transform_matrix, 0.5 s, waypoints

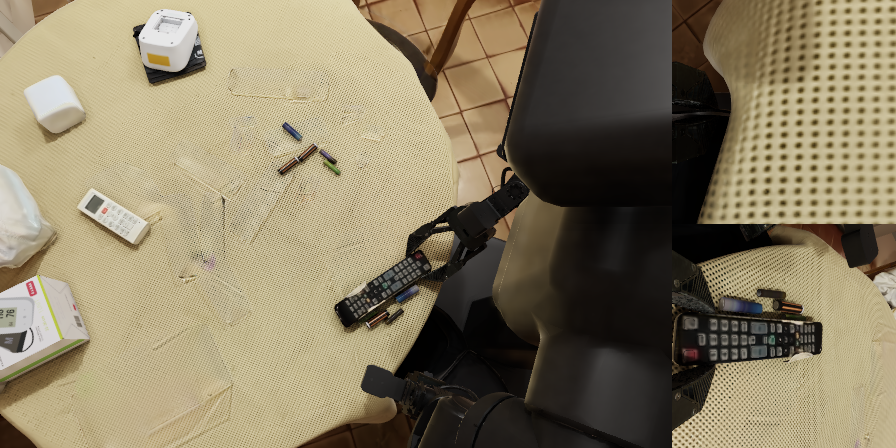R 97 -1 17, 44 63 -64, 82 -57 0, 49. L 19 229 -118, 9 1 -100, 1 -100 -1, 4. Camera 193 195 955, 9 -23 -97, -93 -36 0
right matrix: 0.369 0.819 0.439 0.097 0.527 -0.574 0.627 -0.001 0.765 0.001 -0.644 0.017; gripper: 0.049
left matrix: 0.996 0.012 0.089 0.019 0.012 -1.000 0.007 0.229 0.089 -0.006 -0.996 -0.118; gripper: 0.004

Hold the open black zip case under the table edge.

right matrix: 0.350 0.840 0.415 0.089 0.541 -0.543 0.642 0.006 0.765 0.000 -0.645 0.017; gripper: 0.005
left matrix: 0.996 0.012 0.088 0.016 0.012 -1.000 0.005 0.228 0.088 -0.004 -0.996 -0.115; gripper: 0.000
